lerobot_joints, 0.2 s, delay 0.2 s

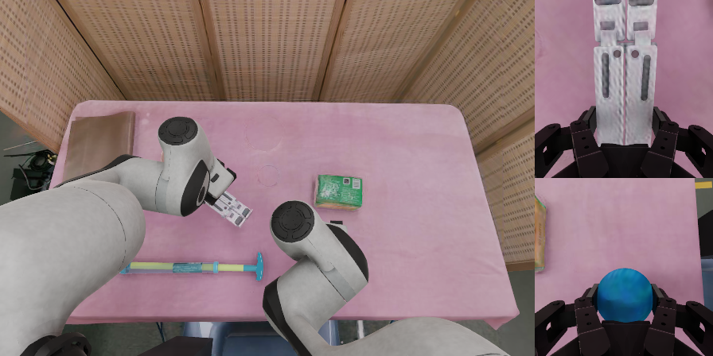R joints 15 -7 12 -156 -18 142 88, 344 -116 125, -1 -24 -97, -100 3 0, 52. L joints -16 13 7 -136 -3 148 71, 500 169 102, -1 0 -100, -83 56 1, 58. Camera 240 1 877, 37 1 -93, 6 -100 2
{"right_j1.pos": 14.9, "right_j2.pos": -6.6, "right_j3.pos": 11.6, "right_j4.pos": -156.1, "right_j5.pos": -18.0, "right_j6.pos": 141.6, "right_j7.pos": 87.7, "right_grip.pos": 62, "left_j1.pos": -16.4, "left_j2.pos": 12.9, "left_j3.pos": 7.1, "left_j4.pos": -136.0, "left_j5.pos": -2.9, "left_j6.pos": 148.4, "left_j7.pos": 71.5, "left_grip.pos": 69}

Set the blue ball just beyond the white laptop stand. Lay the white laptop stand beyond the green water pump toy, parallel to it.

{"right_j1.pos": 13.2, "right_j2.pos": -1.0, "right_j3.pos": 10.3, "right_j4.pos": -149.4, "right_j5.pos": -20.3, "right_j6.pos": 140.6, "right_j7.pos": 86.4, "right_grip.pos": 14, "left_j1.pos": -15.1, "left_j2.pos": 6.4, "left_j3.pos": 11.1, "left_j4.pos": -145.4, "left_j5.pos": -2.2, "left_j6.pos": 151.8, "left_j7.pos": 62.5, "left_grip.pos": 22}
